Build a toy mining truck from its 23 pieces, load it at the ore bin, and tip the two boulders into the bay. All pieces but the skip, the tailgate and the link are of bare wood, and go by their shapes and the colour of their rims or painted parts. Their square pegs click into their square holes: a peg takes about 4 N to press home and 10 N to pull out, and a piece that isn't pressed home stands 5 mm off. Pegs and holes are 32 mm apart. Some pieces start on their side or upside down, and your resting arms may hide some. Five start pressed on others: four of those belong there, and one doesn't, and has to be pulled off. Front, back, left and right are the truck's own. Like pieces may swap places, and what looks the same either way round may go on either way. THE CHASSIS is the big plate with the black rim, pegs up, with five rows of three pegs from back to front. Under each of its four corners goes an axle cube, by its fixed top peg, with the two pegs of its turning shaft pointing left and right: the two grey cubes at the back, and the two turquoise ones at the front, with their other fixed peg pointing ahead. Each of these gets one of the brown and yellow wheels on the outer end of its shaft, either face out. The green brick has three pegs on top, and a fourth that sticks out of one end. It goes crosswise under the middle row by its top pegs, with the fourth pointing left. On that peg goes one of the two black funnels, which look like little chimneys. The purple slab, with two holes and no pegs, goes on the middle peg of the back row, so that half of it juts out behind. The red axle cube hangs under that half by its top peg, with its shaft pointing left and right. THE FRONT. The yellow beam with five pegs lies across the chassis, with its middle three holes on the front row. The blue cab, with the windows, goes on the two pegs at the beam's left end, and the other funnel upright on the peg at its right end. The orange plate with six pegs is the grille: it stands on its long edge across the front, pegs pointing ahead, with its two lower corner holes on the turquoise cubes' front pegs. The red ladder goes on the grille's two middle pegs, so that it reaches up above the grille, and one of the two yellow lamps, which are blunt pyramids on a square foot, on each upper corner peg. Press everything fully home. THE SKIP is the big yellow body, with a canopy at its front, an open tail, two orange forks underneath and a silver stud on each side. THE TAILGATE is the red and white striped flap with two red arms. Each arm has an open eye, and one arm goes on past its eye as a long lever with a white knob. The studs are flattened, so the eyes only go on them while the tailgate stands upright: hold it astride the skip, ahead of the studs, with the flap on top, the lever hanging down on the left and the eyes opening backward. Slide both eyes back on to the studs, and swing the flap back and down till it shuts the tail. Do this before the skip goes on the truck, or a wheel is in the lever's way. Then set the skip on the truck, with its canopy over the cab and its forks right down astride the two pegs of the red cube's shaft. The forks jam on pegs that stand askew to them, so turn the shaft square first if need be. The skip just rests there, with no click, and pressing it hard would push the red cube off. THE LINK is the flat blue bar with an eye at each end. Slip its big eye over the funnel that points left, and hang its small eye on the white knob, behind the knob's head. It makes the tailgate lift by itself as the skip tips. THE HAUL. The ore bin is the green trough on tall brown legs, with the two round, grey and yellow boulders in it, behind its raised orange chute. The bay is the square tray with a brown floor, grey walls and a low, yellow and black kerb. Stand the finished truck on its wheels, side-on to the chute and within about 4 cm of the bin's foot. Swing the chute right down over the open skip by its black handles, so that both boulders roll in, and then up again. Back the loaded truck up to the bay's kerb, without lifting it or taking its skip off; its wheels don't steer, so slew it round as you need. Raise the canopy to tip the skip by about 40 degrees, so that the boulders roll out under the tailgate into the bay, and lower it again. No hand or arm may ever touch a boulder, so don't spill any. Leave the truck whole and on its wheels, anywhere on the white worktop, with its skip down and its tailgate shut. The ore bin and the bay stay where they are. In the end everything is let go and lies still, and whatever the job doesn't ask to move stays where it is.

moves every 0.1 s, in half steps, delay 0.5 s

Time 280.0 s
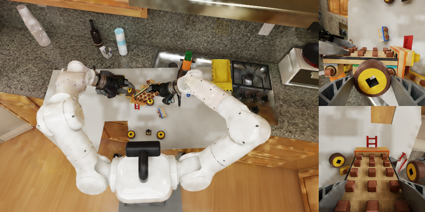C561 R491716391433571523426435486078e575638307 L464711394576564515436577496051e424633313

L502504514
L504504515e529514523
L502504510e528510520
L498508504
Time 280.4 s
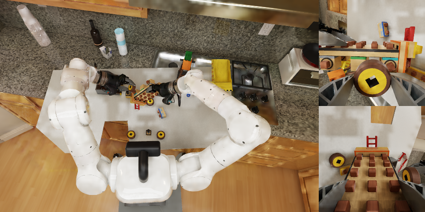C561 R491716391433571523426435486078e575638307 L464712398575564515436577495051e429635318

L497504501
hold
hold
hold
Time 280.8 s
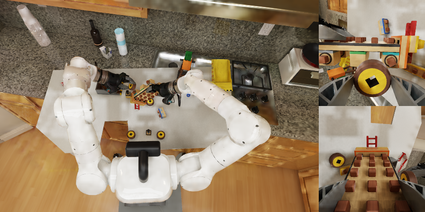C561 R491716391433571523426435486078e575638307 L464712401576564515436577495051e431637321

L498514495499500502490
L495524491
L493528488
L495518491e483500498
L496514494e481500497
L499508493
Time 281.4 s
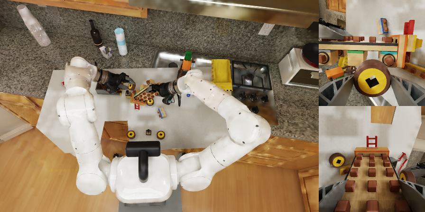C561 R491716391433571523426435486078e575638307 L464713401575564515436576495051e432637321

L499510493
L496512494498500499490
L496512494
L496512494
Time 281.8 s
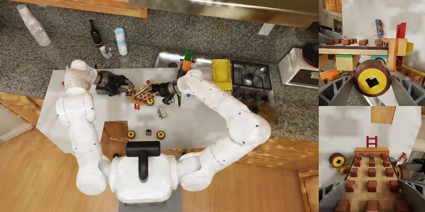C561 R491716391433571523426435486078e575638307 L462718400574565515435576495051e431637322

L498508495
L499504497
hold
hold
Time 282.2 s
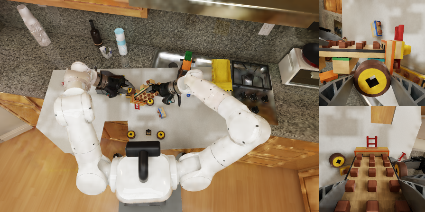C561 R491716391433571523426435486078e575638307 L462719399575565515435576495051e430637321

hold
hold
L497502496
L498504495
